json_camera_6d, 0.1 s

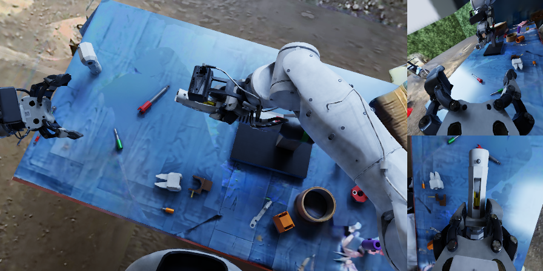R 28 -66 765, -55 14 82, 21 -93 31, 42. L -278 -66 715, 98 -19 1, 19 98 6, 120. Camera 857, 0 -31 -95
{"right": {"position": [0.028, -0.066, 0.765], "rotation": [-0.808, -0.345, -0.478, 0.215, -0.927, 0.306], "gripper": 0.042}, "left": {"position": [-0.278, -0.066, 0.715], "rotation": [0.017, 0.062, -0.998, 0.186, 0.980, 0.064], "gripper": 0.120}}

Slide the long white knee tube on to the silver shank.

{"right": {"position": [0.033, -0.064, 0.764], "rotation": [-0.807, -0.385, -0.449, 0.284, -0.918, 0.277], "gripper": 0.000}, "left": {"position": [-0.278, -0.067, 0.715], "rotation": [0.018, 0.061, -0.998, 0.186, 0.980, 0.063], "gripper": 0.120}}
